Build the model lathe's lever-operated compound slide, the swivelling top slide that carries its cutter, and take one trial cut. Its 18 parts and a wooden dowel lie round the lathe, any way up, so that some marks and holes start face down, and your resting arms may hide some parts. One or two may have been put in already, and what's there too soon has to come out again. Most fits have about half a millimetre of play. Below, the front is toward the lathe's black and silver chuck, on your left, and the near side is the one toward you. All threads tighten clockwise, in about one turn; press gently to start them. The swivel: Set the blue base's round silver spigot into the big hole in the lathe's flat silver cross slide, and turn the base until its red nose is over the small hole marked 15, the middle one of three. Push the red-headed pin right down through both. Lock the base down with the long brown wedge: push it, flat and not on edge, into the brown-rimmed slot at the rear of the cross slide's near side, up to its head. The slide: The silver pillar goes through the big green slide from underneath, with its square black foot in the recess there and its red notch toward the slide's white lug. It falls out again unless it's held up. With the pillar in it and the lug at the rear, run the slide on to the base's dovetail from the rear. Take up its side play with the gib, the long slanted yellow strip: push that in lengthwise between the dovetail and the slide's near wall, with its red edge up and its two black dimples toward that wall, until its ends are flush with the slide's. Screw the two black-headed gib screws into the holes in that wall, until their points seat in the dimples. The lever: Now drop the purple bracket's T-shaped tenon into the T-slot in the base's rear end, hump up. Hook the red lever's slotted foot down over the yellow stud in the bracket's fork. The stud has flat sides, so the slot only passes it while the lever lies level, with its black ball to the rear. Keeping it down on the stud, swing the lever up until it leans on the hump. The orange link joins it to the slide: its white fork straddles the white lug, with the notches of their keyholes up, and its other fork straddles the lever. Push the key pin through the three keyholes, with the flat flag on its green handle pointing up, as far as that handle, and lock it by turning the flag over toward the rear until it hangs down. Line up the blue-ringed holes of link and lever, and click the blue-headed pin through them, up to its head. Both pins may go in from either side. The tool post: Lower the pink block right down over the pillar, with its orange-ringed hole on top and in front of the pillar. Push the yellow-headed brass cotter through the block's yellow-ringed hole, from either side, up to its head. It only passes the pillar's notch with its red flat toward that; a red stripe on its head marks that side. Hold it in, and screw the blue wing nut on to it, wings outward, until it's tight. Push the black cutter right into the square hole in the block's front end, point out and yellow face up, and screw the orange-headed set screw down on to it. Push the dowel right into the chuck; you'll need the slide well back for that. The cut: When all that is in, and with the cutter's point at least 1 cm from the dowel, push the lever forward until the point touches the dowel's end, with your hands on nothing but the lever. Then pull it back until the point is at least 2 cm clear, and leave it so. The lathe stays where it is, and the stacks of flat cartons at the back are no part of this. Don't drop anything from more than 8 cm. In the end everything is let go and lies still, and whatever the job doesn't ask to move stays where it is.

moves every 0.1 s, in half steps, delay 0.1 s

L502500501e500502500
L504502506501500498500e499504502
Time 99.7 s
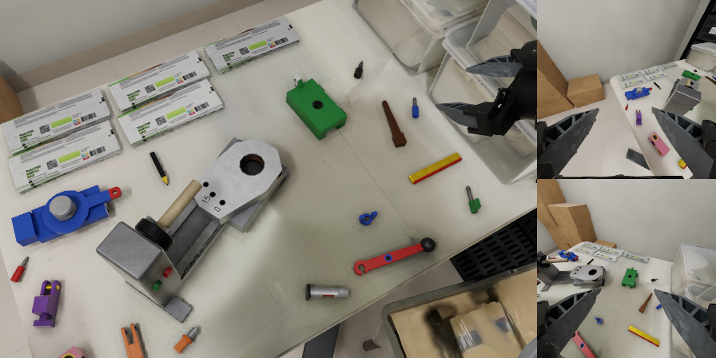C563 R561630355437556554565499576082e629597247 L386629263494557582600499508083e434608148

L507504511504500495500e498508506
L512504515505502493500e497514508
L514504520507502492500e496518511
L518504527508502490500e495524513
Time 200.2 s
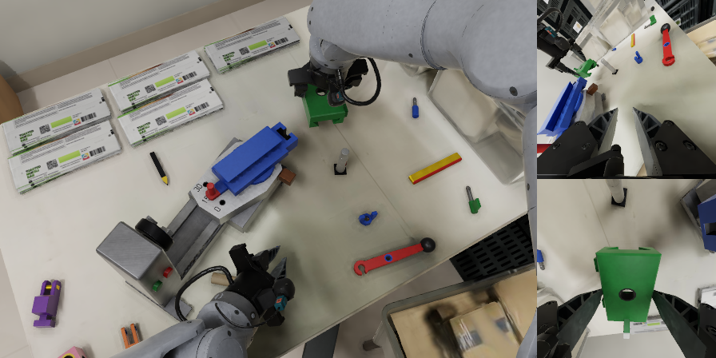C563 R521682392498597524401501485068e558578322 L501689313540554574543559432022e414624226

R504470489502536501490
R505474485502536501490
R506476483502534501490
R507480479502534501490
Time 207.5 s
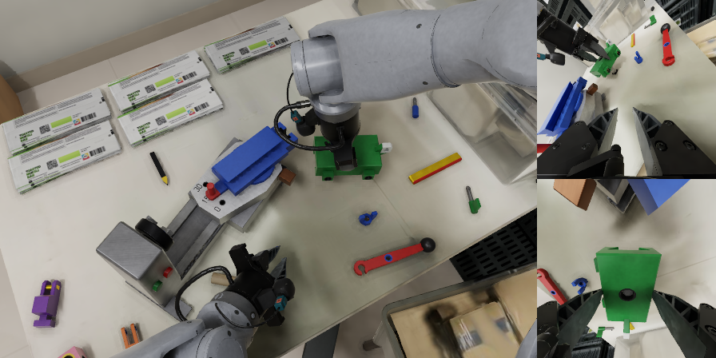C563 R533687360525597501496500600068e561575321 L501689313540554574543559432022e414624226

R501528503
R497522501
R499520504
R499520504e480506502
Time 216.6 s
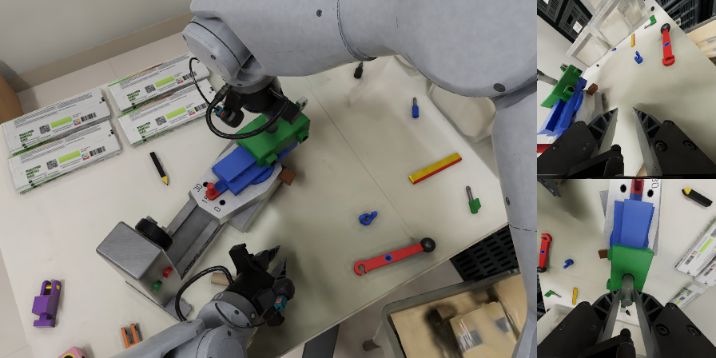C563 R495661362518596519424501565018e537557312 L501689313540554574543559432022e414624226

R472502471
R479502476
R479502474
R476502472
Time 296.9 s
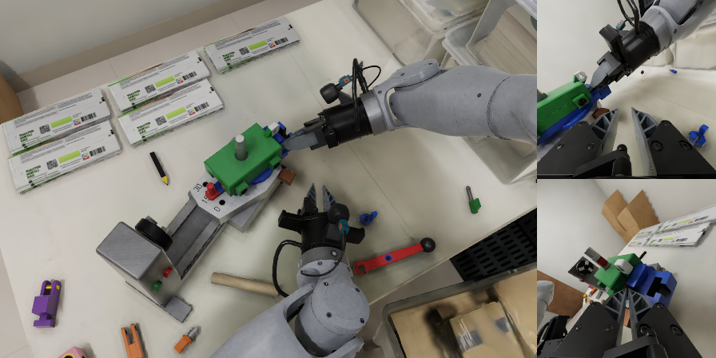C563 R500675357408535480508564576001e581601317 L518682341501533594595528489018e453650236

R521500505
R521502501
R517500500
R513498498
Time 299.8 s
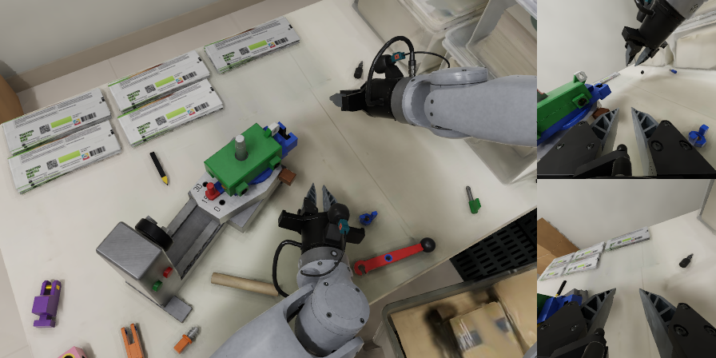C563 R529678388447565554584534541036e603588306 L518682341501533594595528489018e453650236

R515510537505530485500
R517514536505530485500
R513514534505530485500
R517516538503530484500
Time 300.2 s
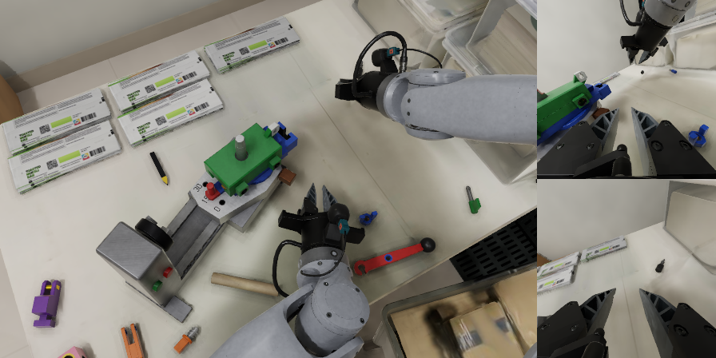C563 R534680397469567567595523521036e598589310 L518682341501533594595528489018e453650236

R514516539503530484500
R516516539505530485500
R515516537505530485500e447524526
R515518537505530485500
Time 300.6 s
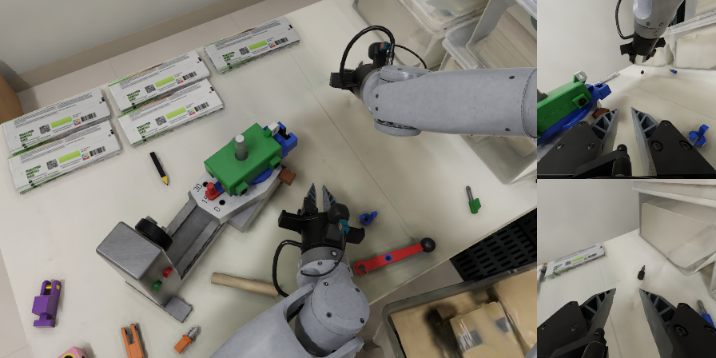C563 R539682405493566575599511499036e589591315 L518682341501533594595528489018e453650236

R510520531505528487500
R504516518501518490500
R499516515500510494500
R505516517501508496500
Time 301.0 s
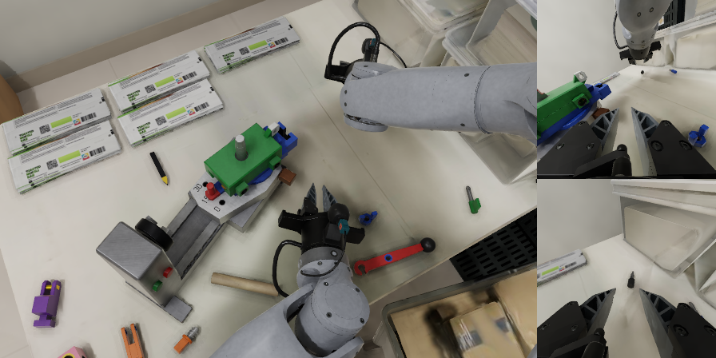C563 R542685411512564576598503482036e579595319 L518682341501533594595528489018e453650236

R504518512501506498500
R503514510501506498500
R502512507
R500510506499504497500
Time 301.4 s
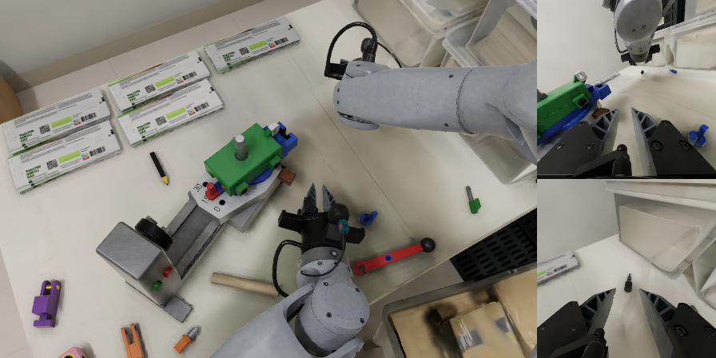C563 R544687414516563576598501478036e575598320 L518682341501533594595528489018e453650236

R502510505
R500510506500504500500
R502512505500506500500
R499508502
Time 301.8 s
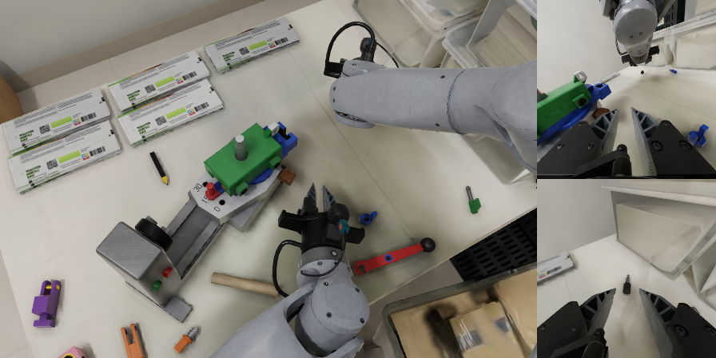C563 R544689415519563576597500475036e572599320 L518682341501533594595528489018e453650236

R498504499
hold
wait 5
R503518510500504500500
R504532518500506500500
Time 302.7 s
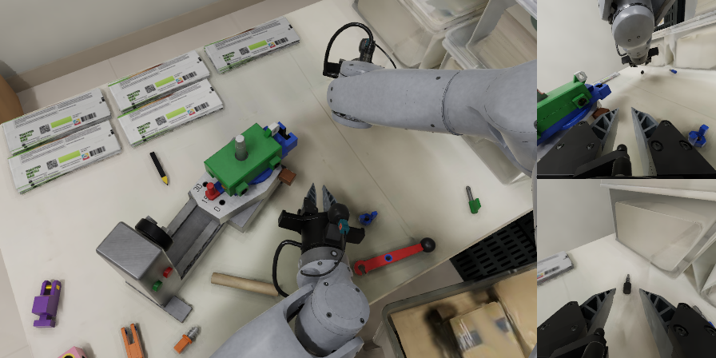C563 R545690416521563575596500473036e571601320 L518682341501533594595528489018e453650236

R498526512
R497522509498502499500
R500522513
R500524511
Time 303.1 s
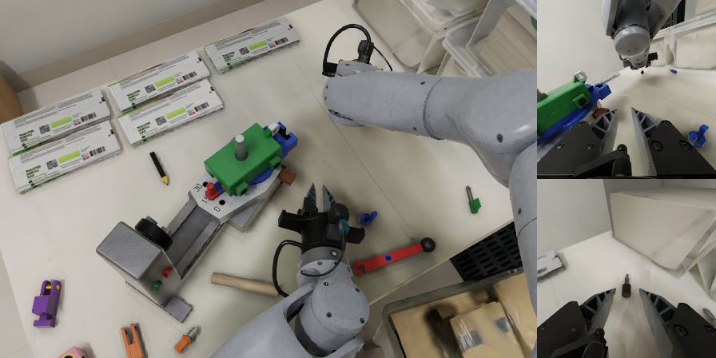C563 R545694419523563574596500470036e565606320 L518682341501533594595528489018e453650236

R500522506500502500500
R500516506
R498514506
R499508504
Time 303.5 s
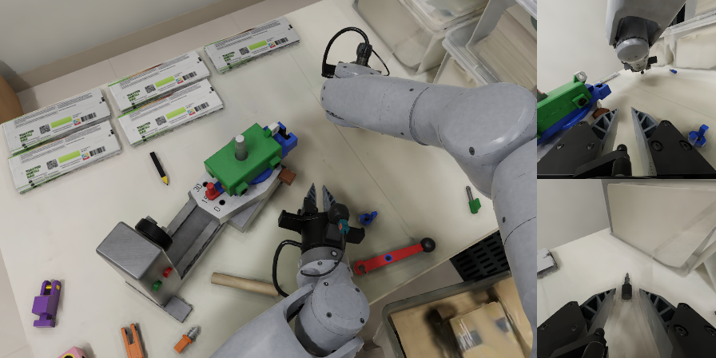C563 R546698421524563574595500469036e561610319 L518682341501533594595528489018e453650236

R499508502
R499508504
R501512504
R499510504
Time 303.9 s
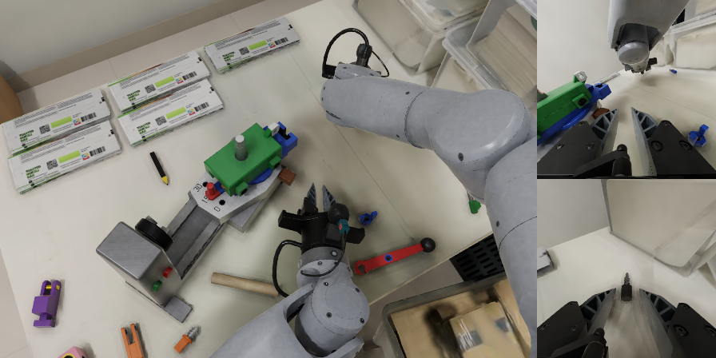C563 R546700422524563574595500469036e560612318 L518682341501533594595528489018e453650236

R497506501500500500463
R497502501500500500463
R498502499500500500478
R498502499500500500484
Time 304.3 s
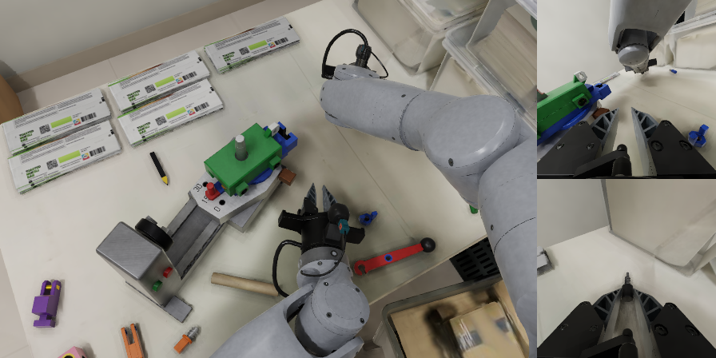C563 R546700422524563574595500469017e558613318 L518682341501533594595528489018e453650236

R498502499498498499484
R498502499498498499484
hold
hold
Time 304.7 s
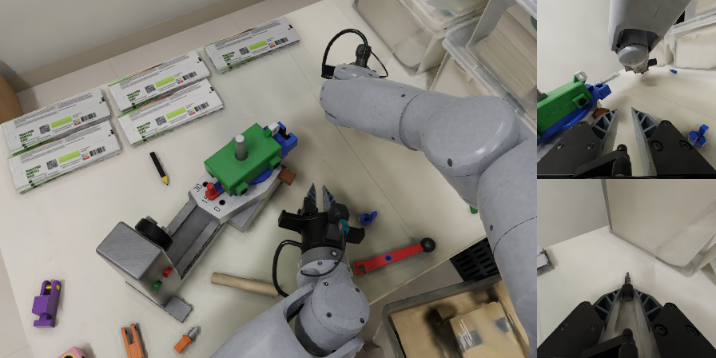C563 R546700422524563574595500469017e558613318 L518682341501533594595528489018e452649236

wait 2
R499478497 L491492495497514509508
R499454497 L481486487494528517508
R505436487506492496490 L465486486495528521500
R507430473510484489490 L465488486497526522500
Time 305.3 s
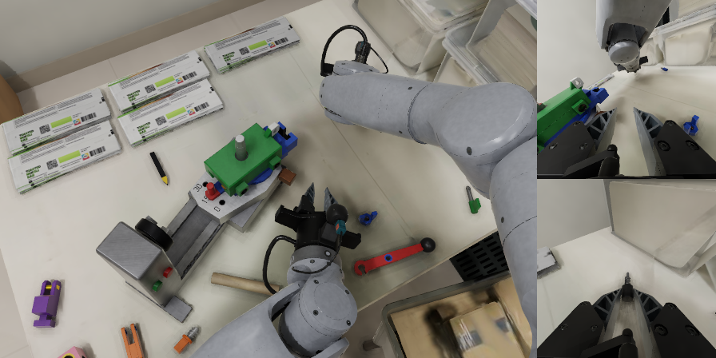C563 R545696421523563574596499471017e562608319 L517680339510537592591535476025e446646237

R510452472507488492490 L478490490497518514500
R511462463508486490490 L475492493497516516500
R510464448510478484490 L479492488496524518500
R511474451508482488490 L473490493497518516500
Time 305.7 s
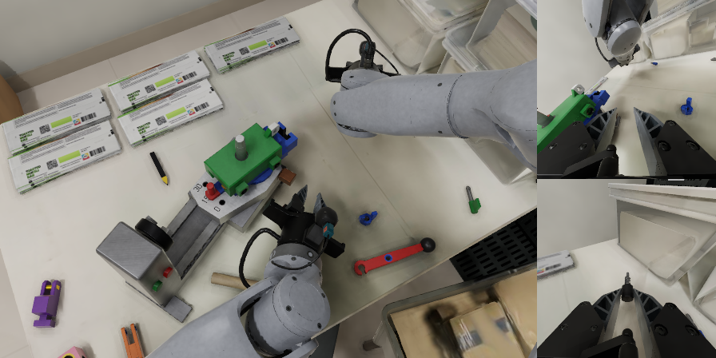C563 R546687413519556581598491483017e574598320 L514678336521541589581543461026e435640238

R511474449508484488490 L471490492497518516500
R507474439510478484490 L477490488496524518500
R506480447508482490490 L471490492499518516500
R501482448508484490490 L473488493499518516500
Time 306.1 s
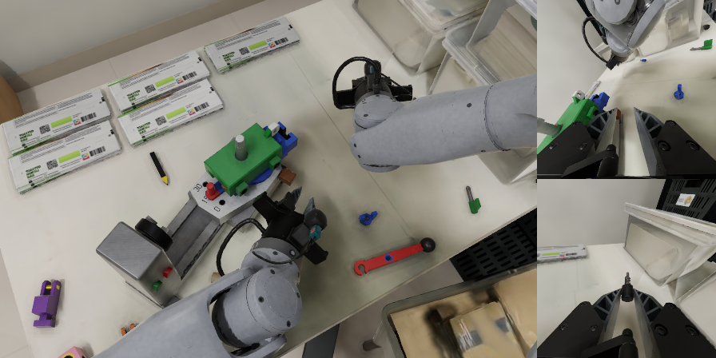C563 R547682402512549586598482497017e582592318 L511676334530546584569550448026e426631239

R491478440512480485490 L475490487495522520500
R489486445506482487490 L472490495497518516500
R485490446506482487490e520496490 L473488493497518516500
R480484442511478487490e517498493 L474488489496522518500
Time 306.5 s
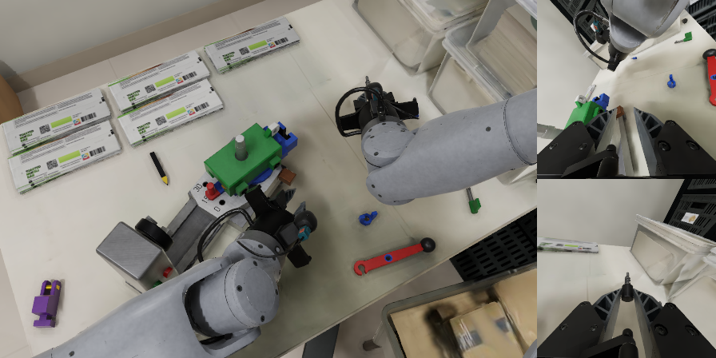C563 R544679391504543590596472509017e586589316 L508674332537552577554555437026e420622241

R484496443506482489490 L474488495499518515500
R480494447506482487490 L472488495499518515500
R469488445512478485490 L474490489496522518500
R471496450506482487490 L474488495497516516500
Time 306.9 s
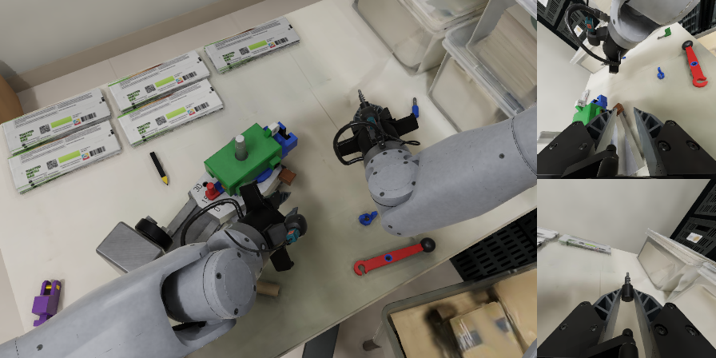C563 R540676380495536593590461520017e588588316 L505672329543559569537558428026e416612242

R467498448506482487490 L475488493497518516500
R460494444509478486490 L475488487496522518500e485440505
R465500450506480487490e496510501 L474486495499518515500
R467500448506480487490e500516500 L474488495499518515500
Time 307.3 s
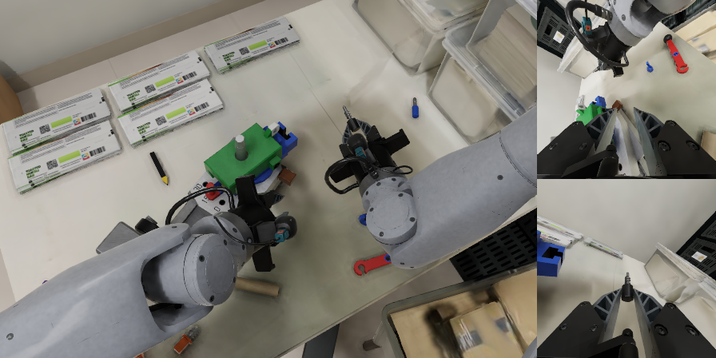C563 R533675369484531594582451530017e584589317 L502670327546565560519559422026e413602244

R467498444509478486490 L472490490496522518500
R468502451506482487490 L474488495497518516500
R467504450506482487490 L473486497499516516500
R457500442509476486490e503526497 L474488491496522518500
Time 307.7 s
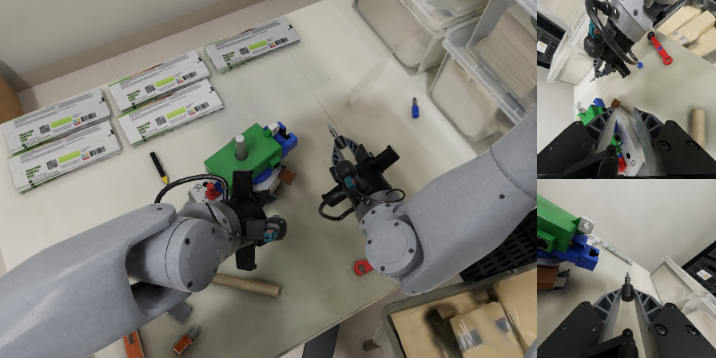C563 R526674360474527593572441537017e582591318 L498668324547572551501558418026e412594244

R465502450505480487490e520528492 L479488495497518514500
R474502453505484487490 L478488497497518514500
R462498446509480486490 L479490488497524516500
R464502451508482490490e506526494 L483488494499518515500
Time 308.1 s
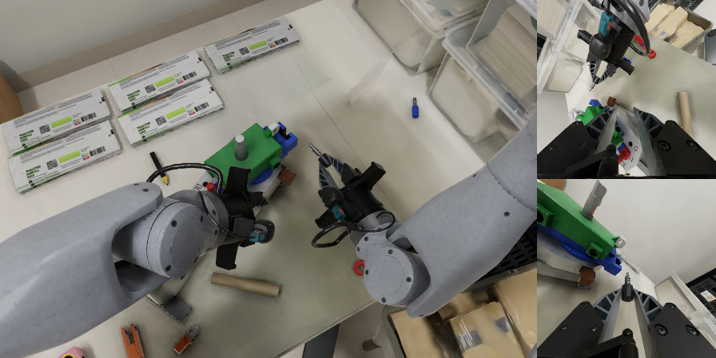C563 R519674350463525590559431543017e582595318 L494666322546578542482554418026e412587245

R461504448506480487490e518530490 L489500496498516512500
R468502446507480486490 L491512495498518512500
R468500453506482489490 L492512497499512510500
R464500451506482487490e505522493 L499506497498506506500
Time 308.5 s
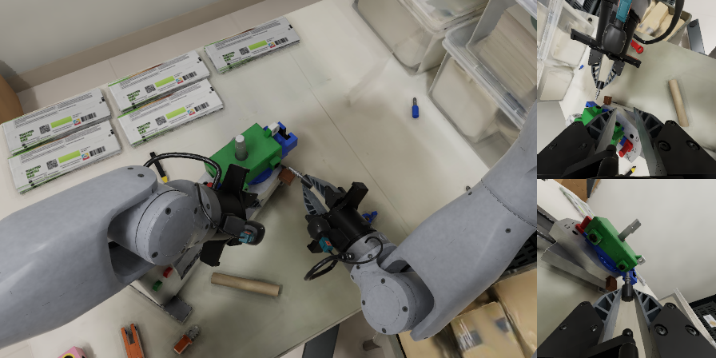C563 R511674340453523585545423546017e582600317 L491666321544583536468551420026e413583246

R461500448507480486490e514526490
R472502454506484489490
R483500475502490494490
R483498477501490496490e517514489
